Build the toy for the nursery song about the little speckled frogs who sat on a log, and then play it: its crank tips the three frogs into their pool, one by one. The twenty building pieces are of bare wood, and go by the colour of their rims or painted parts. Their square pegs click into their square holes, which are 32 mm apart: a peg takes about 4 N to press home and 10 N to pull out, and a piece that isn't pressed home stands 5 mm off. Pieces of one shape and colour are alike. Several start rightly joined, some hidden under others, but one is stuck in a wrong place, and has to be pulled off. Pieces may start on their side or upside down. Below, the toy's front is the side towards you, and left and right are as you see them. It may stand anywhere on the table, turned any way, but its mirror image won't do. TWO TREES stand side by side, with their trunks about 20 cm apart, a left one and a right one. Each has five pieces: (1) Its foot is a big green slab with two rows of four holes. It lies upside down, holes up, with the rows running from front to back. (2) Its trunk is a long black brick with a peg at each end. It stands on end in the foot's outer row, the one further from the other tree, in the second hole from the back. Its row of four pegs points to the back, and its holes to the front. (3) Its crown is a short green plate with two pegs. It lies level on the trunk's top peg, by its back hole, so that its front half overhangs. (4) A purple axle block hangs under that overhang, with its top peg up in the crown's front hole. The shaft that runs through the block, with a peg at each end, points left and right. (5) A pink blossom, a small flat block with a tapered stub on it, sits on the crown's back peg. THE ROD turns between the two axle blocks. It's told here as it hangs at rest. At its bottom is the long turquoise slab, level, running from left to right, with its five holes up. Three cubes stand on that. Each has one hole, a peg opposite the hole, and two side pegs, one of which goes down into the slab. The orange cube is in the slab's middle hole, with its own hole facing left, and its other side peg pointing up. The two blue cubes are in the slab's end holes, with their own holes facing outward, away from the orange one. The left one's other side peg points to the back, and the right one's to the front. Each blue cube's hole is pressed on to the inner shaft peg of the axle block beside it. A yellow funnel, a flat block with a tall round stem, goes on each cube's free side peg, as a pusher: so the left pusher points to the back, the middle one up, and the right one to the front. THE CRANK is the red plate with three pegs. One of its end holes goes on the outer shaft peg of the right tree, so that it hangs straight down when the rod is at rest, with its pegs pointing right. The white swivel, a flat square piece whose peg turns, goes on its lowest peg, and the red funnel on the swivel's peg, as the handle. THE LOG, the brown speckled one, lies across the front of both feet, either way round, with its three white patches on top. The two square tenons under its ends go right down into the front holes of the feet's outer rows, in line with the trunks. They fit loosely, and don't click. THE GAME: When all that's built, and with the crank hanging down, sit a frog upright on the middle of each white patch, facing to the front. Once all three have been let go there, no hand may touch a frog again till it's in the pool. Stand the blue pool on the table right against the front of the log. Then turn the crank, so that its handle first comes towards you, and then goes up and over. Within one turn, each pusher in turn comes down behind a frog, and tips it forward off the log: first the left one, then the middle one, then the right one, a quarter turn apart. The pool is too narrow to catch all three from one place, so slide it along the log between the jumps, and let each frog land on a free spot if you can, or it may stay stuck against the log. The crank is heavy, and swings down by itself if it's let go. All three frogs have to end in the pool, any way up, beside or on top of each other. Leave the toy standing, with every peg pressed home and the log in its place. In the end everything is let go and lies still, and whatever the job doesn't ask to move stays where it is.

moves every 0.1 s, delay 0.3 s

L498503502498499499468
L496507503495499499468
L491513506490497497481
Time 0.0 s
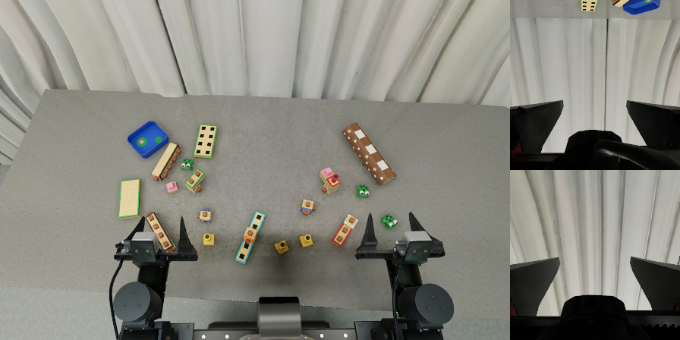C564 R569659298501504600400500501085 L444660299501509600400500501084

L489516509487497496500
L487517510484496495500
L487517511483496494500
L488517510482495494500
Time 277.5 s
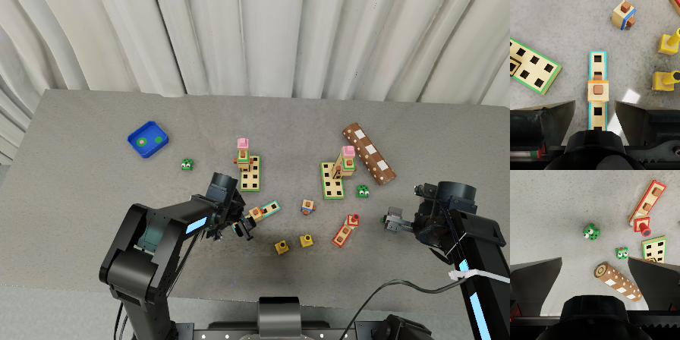C564 R590684296509596527405500531079 L490713318539589522546501411052

L484499495495507522500
L483501495494508522500
L483502496494508522500
L483502497495507522500
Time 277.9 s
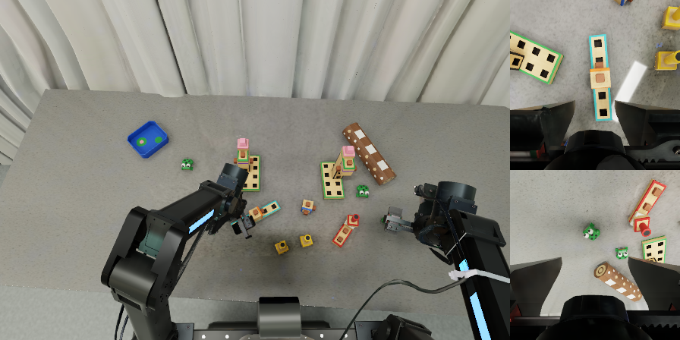C564 R590684296509596527405500531079 L486710317519597515538507408052

L483503497495507522500
L483503498495507522500
L483503498495508522500
L483503498495508522500
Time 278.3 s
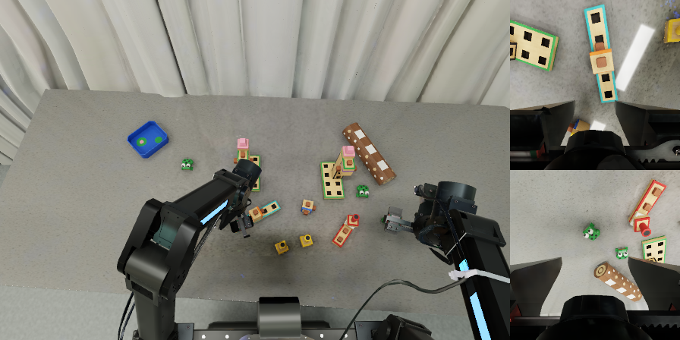C564 R590684296509596527405500531079 L482710317495599509528510405052

L483503498494508522500
L483502498494507522500
L483502498495507522500
L483502498495507522500
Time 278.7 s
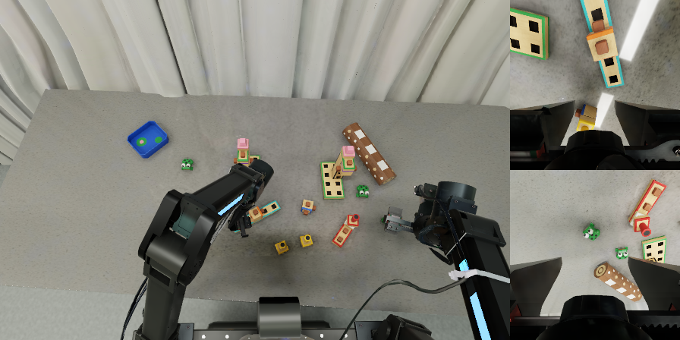C564 R590684296509596527405500531079 L478712318471596505518511402052

L482503499495507522500
L482502499495507523500
L483502499495507522500
L484502498495507520500
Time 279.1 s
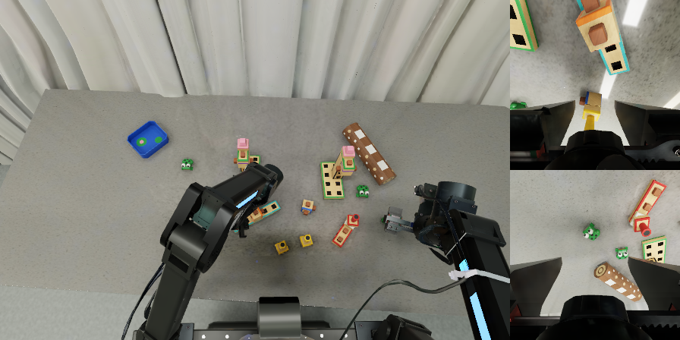C564 R590684296509596527405500531079 L473714318449586503507508401052

L487500498496505515500
L489499499497504512500
L490500500497503511500
L491501499497503511500
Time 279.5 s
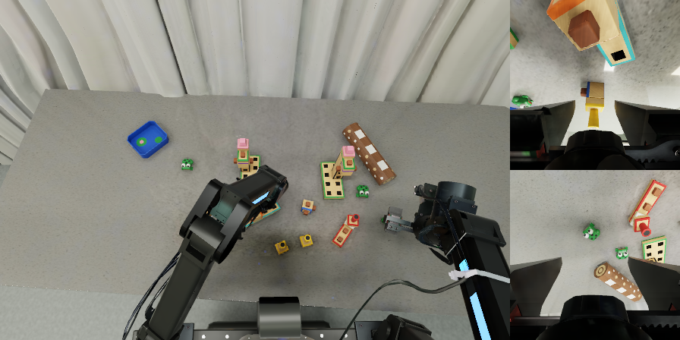C564 R590684296509596527405500531079 L469716318431573504498503400052

L491501498498503509500
L491500499498503507500
L493500499499502505500
L495499499499501503500
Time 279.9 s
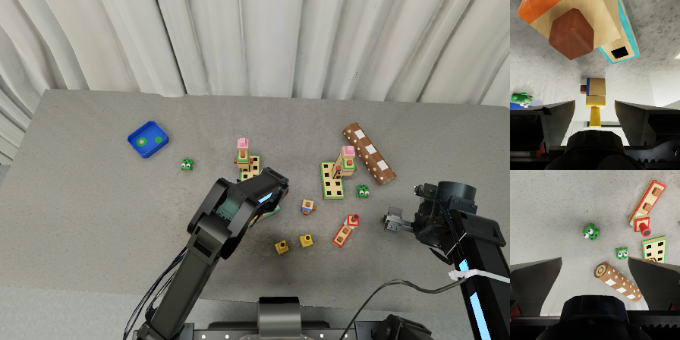C564 R590684296509596527405500531079 L466717318424565504495501400052

L497498499
L497498500
L497498500
L497498499
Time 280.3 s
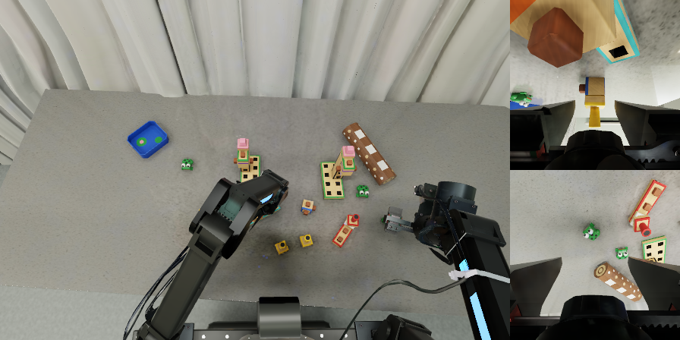C564 R590684296509596527405500531079 L465718318422563505493500400052

L497498499
L498498499
L498498500
L498498500
L497498499
L497498499498501502500
L497498499498501502500
L498498499498501502500
L498498499498501502500
L497498499498501502500
L497498498498501503500
L497498498498501503500
L497498498498501503500
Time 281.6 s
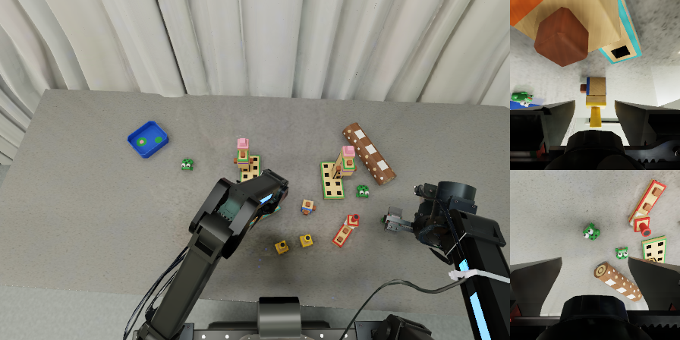C564 R590684296509596527405500531079 L465718318423563505494501400052

L497498498498501502500
L497498498498501502500
L497498499
L498498499
L498498499
L498498499
L498498499
L496500500
L493502500
L490504501500502502500
L489505502
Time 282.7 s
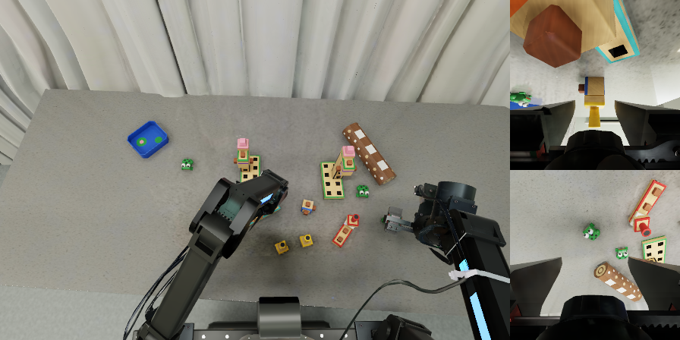C564 R590684296509596527405500531079 L465718318422562505494500400052

L493503503
L493502503
L493502501
L492503501
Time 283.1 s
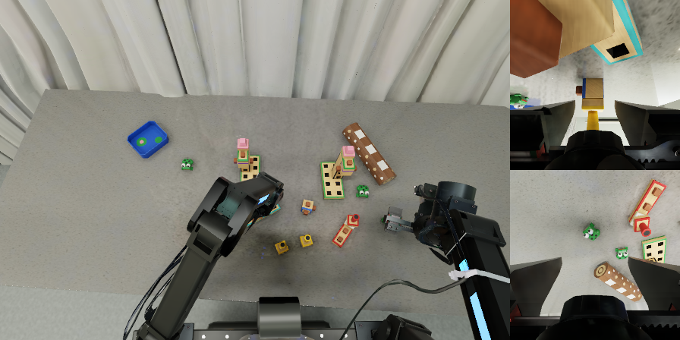C564 R590684296509596527405500531079 L462720318422562505493500400052

L494502502
L494502502
L493502501
L494502501
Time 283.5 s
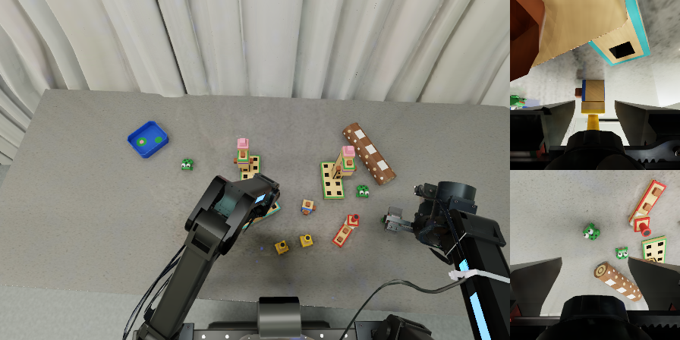C564 R590684296509596527405500531079 L459722318422562505493500400052

L497500501
L499499501
L499499500499501501460
L499498500499501501460
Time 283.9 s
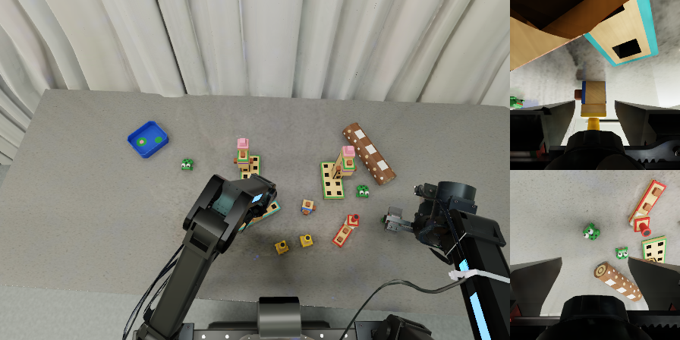C564 R590684296509596527405500531079 L458723318422562506493500400052

L498499500499501501460
L499499500499501501469
L499499500499501501469
L499499500499501501469
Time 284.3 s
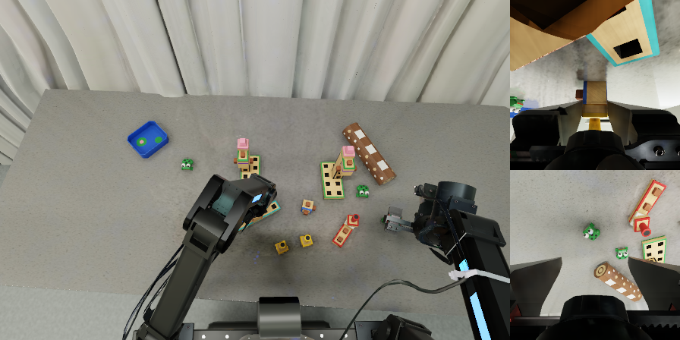C564 R590684296509596527405500531079 L458723318422562506493500400031

hold
hold
hold
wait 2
R493503501498499500474 L499494500
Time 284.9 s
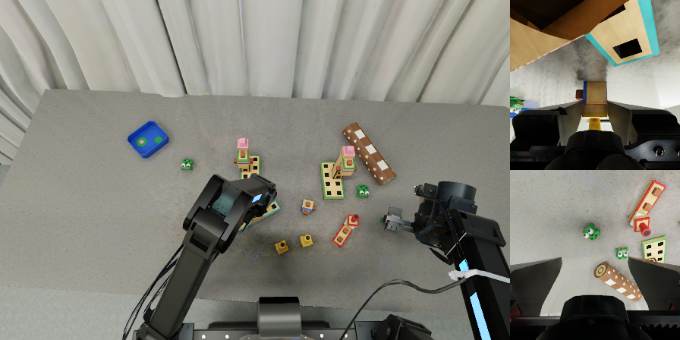C564 R590684296509596527405500531079 L458723318422562506492500400031

R487505502497498500474 L499489500
R476509504494495501485 L500487500
R470512505492494500500 L500487500
R470513504492494500500 L499489500
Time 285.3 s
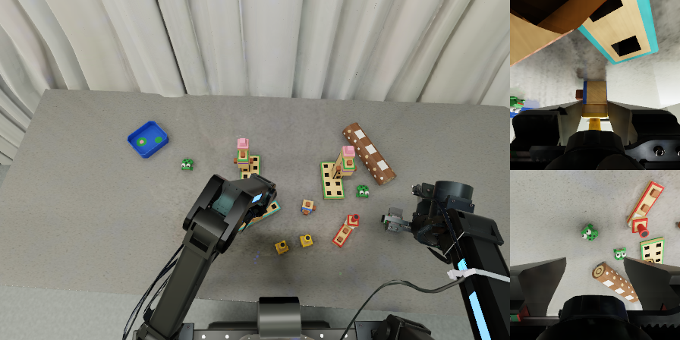C564 R588684296509596527404500530062 L458722318421561506492499400031

R470513504492494500500 L499490499
R469513505491493500500 L498490498
R467513505490492500500 L497490497
R467514505489491499500 L495492496
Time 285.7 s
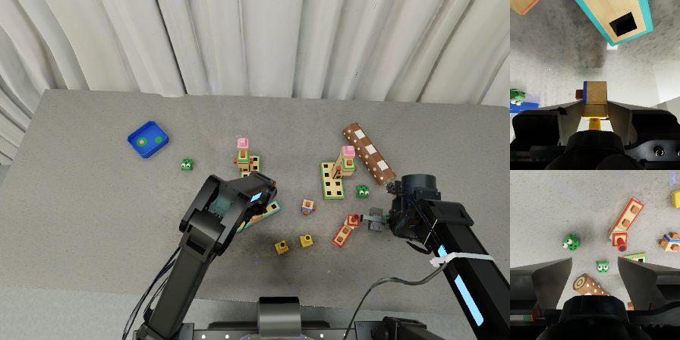C564 R577689298506598518402502520054 L458718318421561506492499400031

R467515504489490499500 L493494494
R470514503489491499500 L494495494
R470514502489491500500 L492499490500501499490
R468515502488491500500 L489502486500501498490
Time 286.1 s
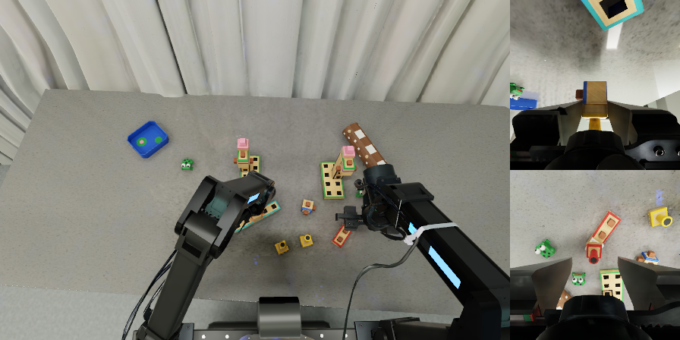C564 R563694301504600507400503507054 L456715316421561505492498400031

R469514501489491500500 L488504485500501497490
R469515501489491500500 L497500490498503493490
R468516501489491500500 L506496493495505489490
R470516500489492500500 L509495495494505488490
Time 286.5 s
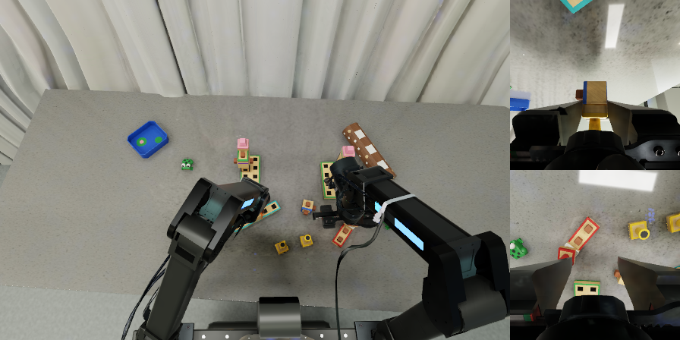C564 R552699303504600494400504493054 L452715311421561505491497400031

R474516498490493500500 L512495496492507486490
R476516497491494500500 L514493497490508484490
R481514496493495500500 L516492499490509483490
R486512496494496500500 L516493499489509483490
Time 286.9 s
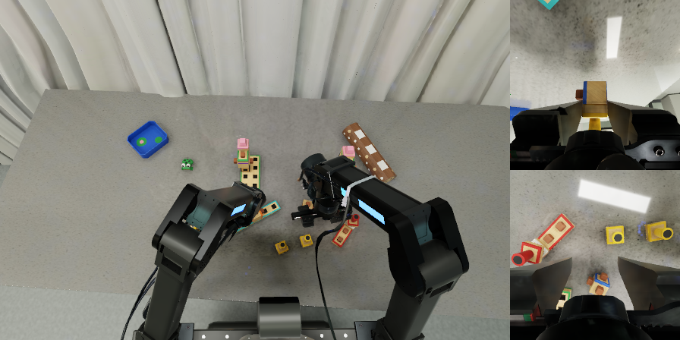C564 R540705305506598483402503482054 L452713308429570506484492402031

R492511496495497499500 L516493499489510483490
R494512495495498499500 L516492500489510482490
R497511494496498499500 L515492500489510482490
R499510494497499500500 L515492500489510482490
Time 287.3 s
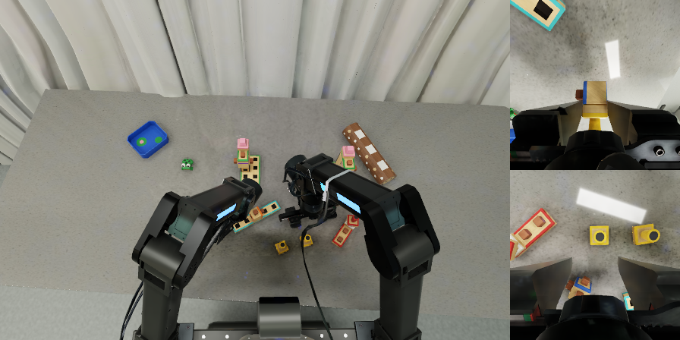C564 R533710305506597478403501476054 L457709307444583502472483405031

R500506496 L516492500489510483490
R500504496 L516492501489510483490
R501502496 L516492501489510482490
R501502496 L515491500489510482490
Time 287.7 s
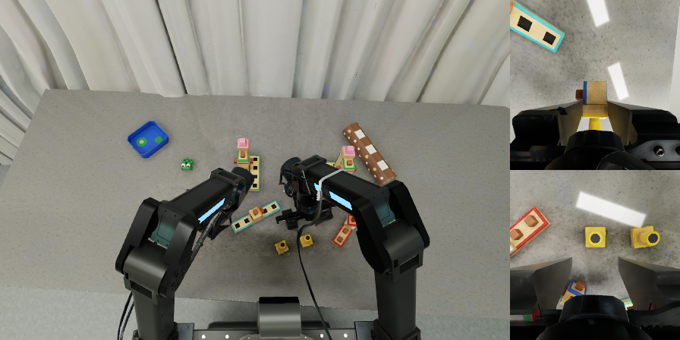C564 R531713305507597475403501474054 L462706307462593495457478412031

R501502496 L515491500489510482490
R501502496 L516491500489510482490
R501502496 L516492500489510482490
R501502496 L516491500490509482490
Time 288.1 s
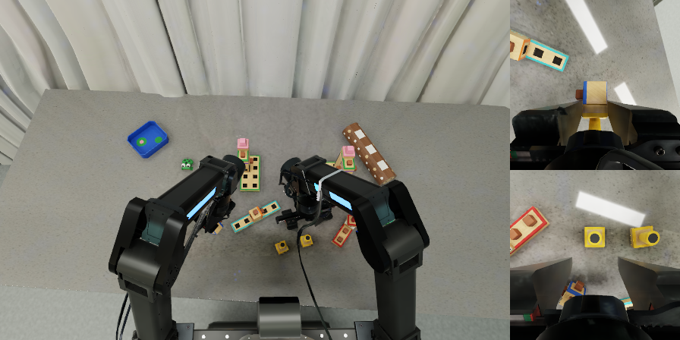C564 R531713305507597476403500474054 L466703307481597485443476422031

R501502496 L516491501490509482490
R501501497 L517491501489509482490
R501501498 L518491501489510482490
R501500498 L518490501489510482490
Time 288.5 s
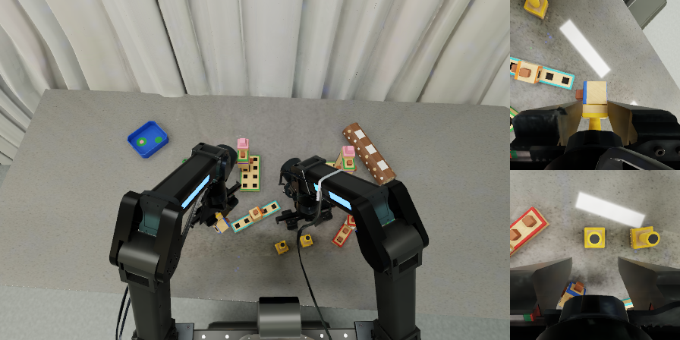C564 R531713305507597475403500474054 L471700307499596472430479432031

R500500498 L519491503489509482490
R500500498 L519494504489509482490
L514503506489509482490
L509510508490508482490
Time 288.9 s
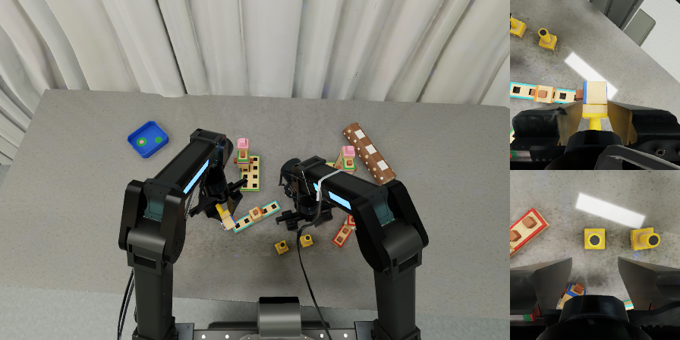C564 R531714304507596475403500474054 L476697309513590458418486444031

L504520509494505488490
L502523508498502493490
L502522508500500496490
L503518509501499497490
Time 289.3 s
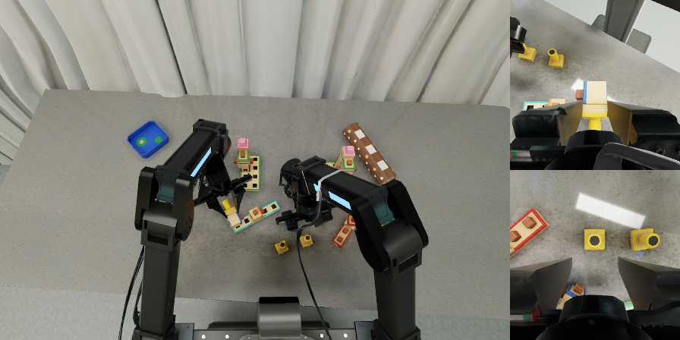C564 R531714304507596474403500474054 L479701311524580445411495454031

L504515507501499498490
L504513505
L504511503
L503509503
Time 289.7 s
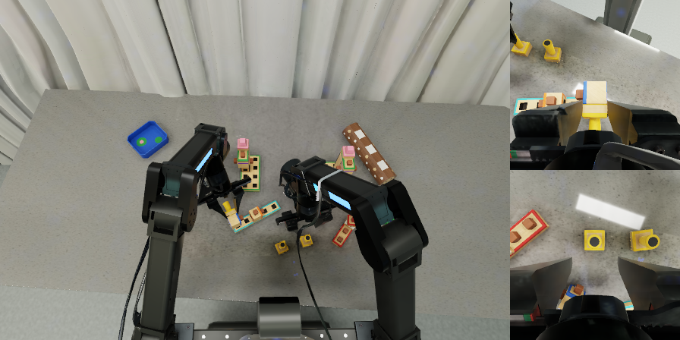C564 R531714304507596474403500474054 L479708313525578443410496456031

L503508503
L503507502
L503507502
L504507502
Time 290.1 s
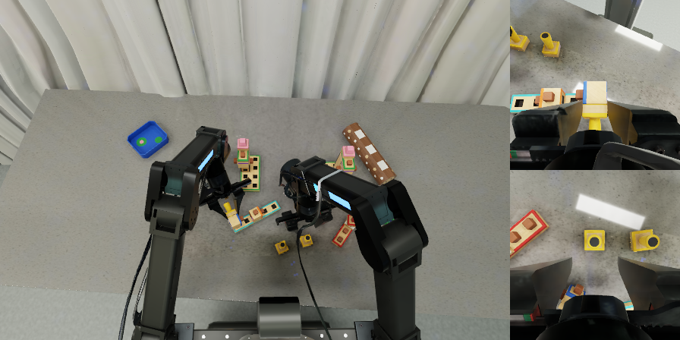C564 R531714304507596474403500474054 L479712314525578443410496456031

L504505502
L503502502
L503501502
L503500502
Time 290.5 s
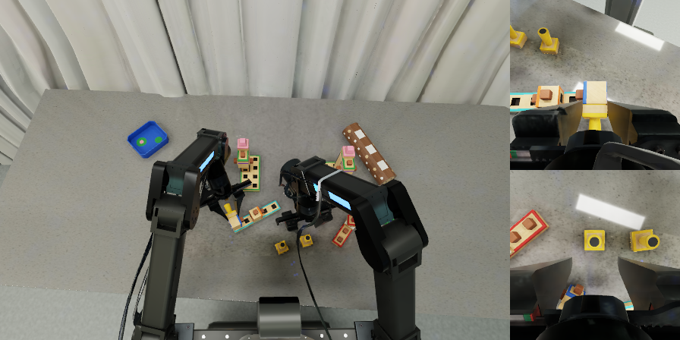C564 R531714304507596474403500474054 L479715314525578443410496456031

L503500502
L504500502
L504500502
L503500502
L503500502
L503500502
L503500502
L503500502
L503500501
L503500501
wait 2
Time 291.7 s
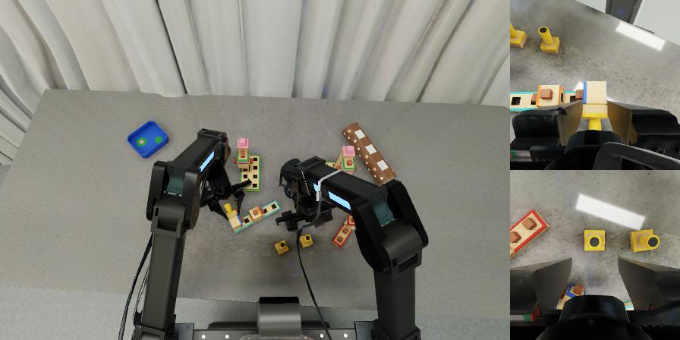C564 R531714304507596474403500474054 L479715314526578443410497456031

hold
hold
hold
hold
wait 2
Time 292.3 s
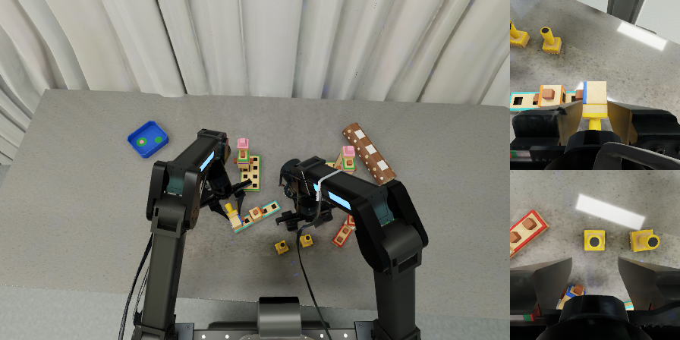C564 R531714304507596474403500474054 L479715314526578444410498455031

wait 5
L500501500500498499490
L500502500500497499490
L500504500
L500504501
L500505501
L500506500
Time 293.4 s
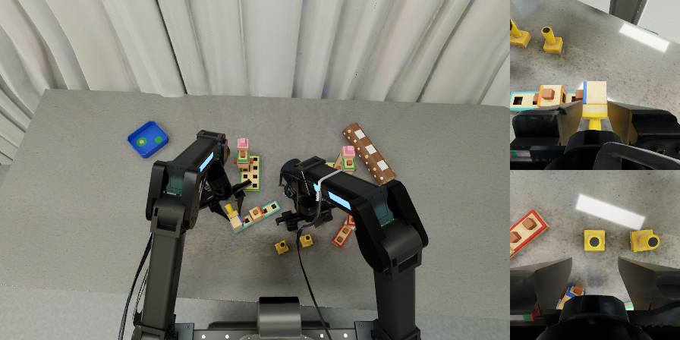C564 R531714304507596474403500474054 L480716314528578444411499454031

L499508501501500501490
L499508503502500501490
L498507503
L498509503503501501490
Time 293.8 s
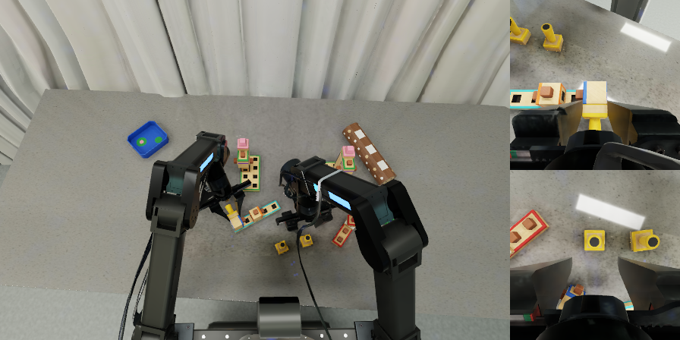C564 R531714304507596474403500474054 L480718314529578444412499453031

L498509503503501501490
L498509504
L497509505503501502490
L497511506504501502490
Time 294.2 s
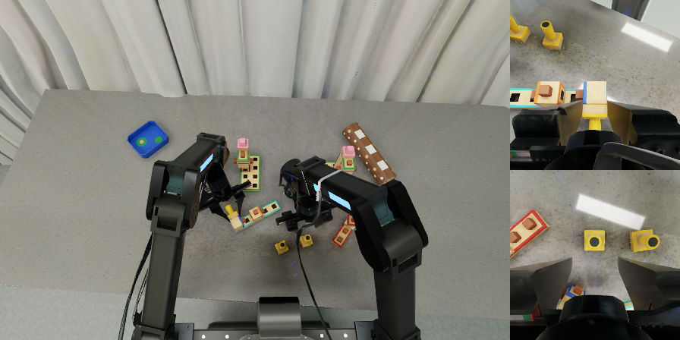C564 R531714304507596474403500474054 L480719314529578445412500453031

L496511506504502502490
L495513508505502503490
L500500500500500500490
hold
hold
L499502501
L499502501501500500517
L500502501500500500517
L500502501500500500515
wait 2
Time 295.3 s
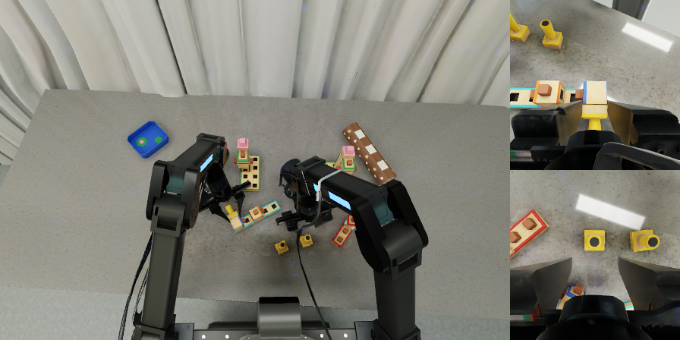C564 R531714304507596474403500474054 L480719314530578445412500452039

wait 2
R501504499
R501508498
R501513498
R500515499
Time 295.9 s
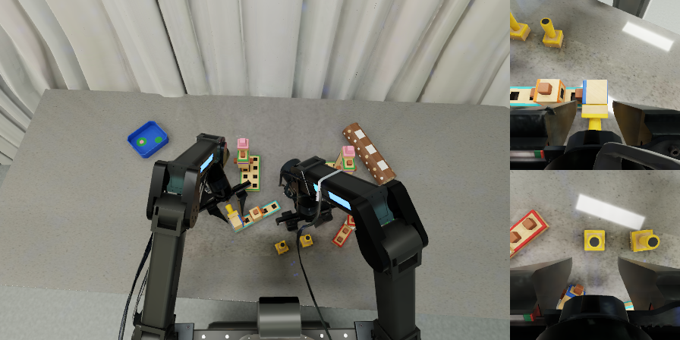C564 R531714304507596474403500474054 L480720314530578445412500452047

R500517498
R500516498
R500511500
R499509501
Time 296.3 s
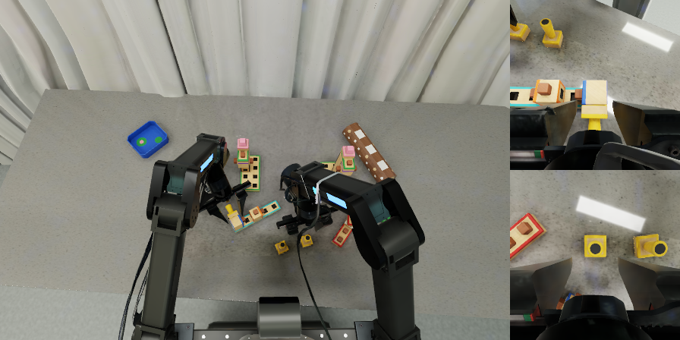C564 R532718302508596473403500474054 L480719314530578445412500452047

R499509500
R500509499
R500508500
R499507500
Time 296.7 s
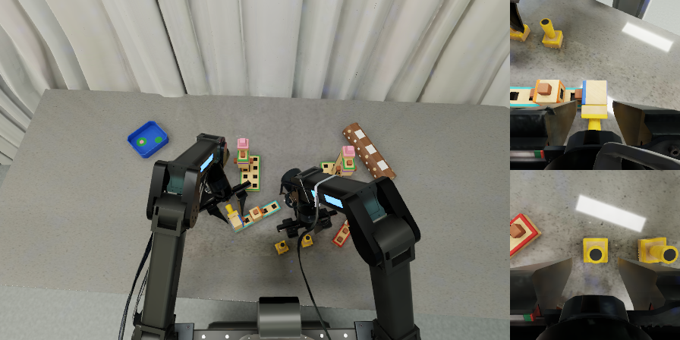C564 R532723301508596473403500474054 L480719314530578445412500452047

R499507500
R499506500
R500504501
R499502501
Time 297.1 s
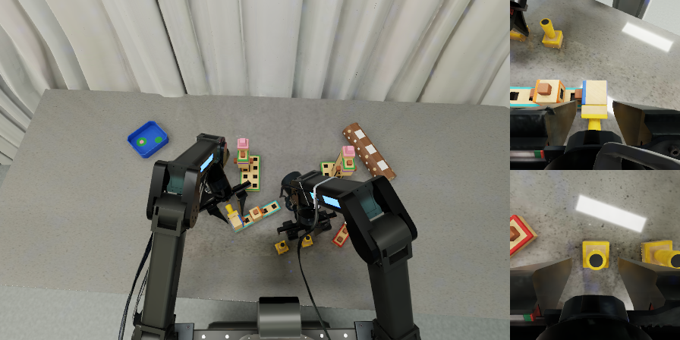C564 R533726300508596473404500474054 L480719314530578445412500452047

R499501501501500500460
R500500501501500500460
R500500501501500500460
R500500501501500500470
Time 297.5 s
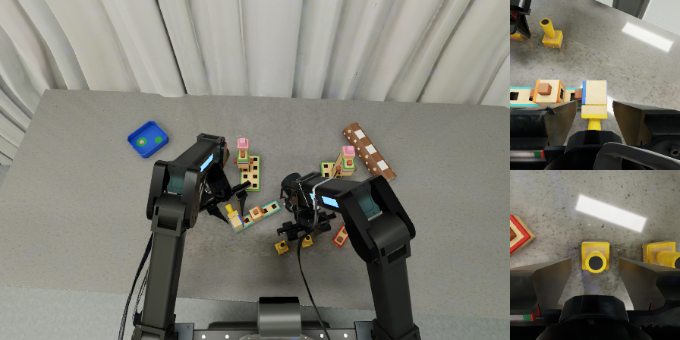C564 R533727300508596474404500474047 L480719314530578445412500452047

R500500501501500500470
R500500501501500500470
hold
hold
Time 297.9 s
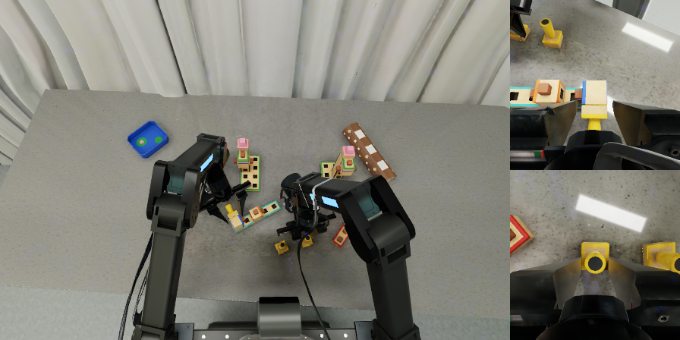C564 R533727300507596474404500473031 L480719314530578445412500452047

hold
hold
R499500501500500500517
R499500501500500500517
R500500501500500500514
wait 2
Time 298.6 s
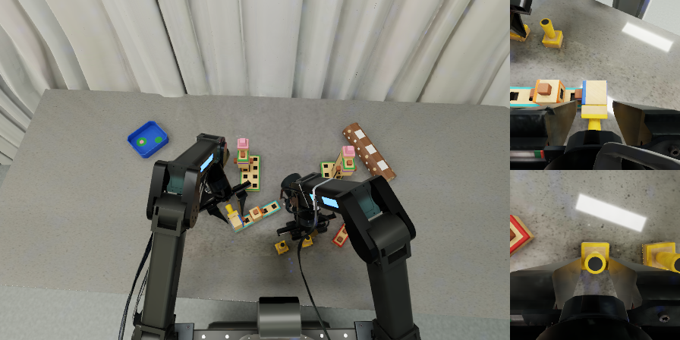C564 R532727300507596474404500473038 L480719314530578445412500452047

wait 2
R500494502 L498495503
R500489503 L497491506
R500480504 L495484509502501502505
R500473506 L493481509504501503506
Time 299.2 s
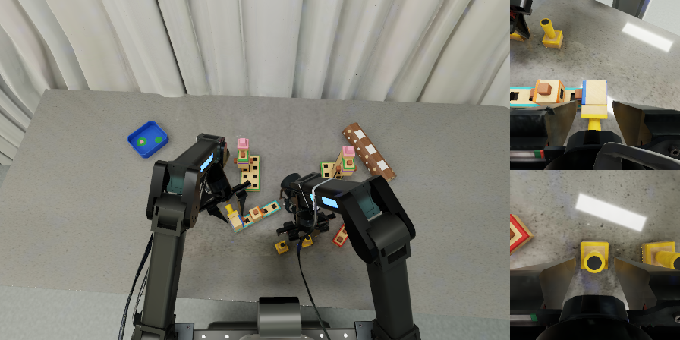C564 R532727300507596474404500473046 L480719314530578445412500453047

R503466506501502499500 L494478507510501506500
R508463505502503499500 L497476505515500508500
R520467501504505499500 L498486505516499508500
R529473498506507499500 L501495506515499507500
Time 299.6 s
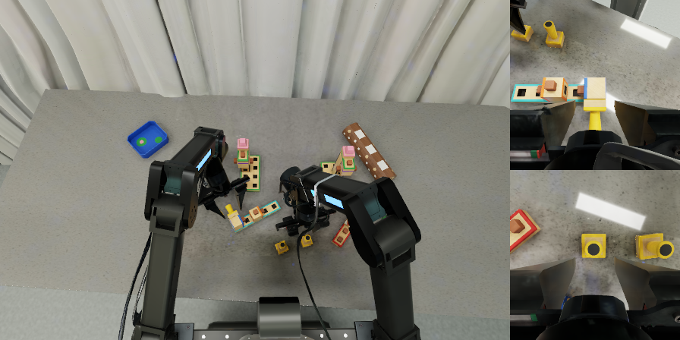C564 R532720303507597475404500474046 L478714317527580447411499454052

R533477496507508498500 L500501506514499507500
R533479497509509499500 L499504506513499506500
R534481498511510499500 L500508506511500505500
R535482498511510499500 L500511506510499505500
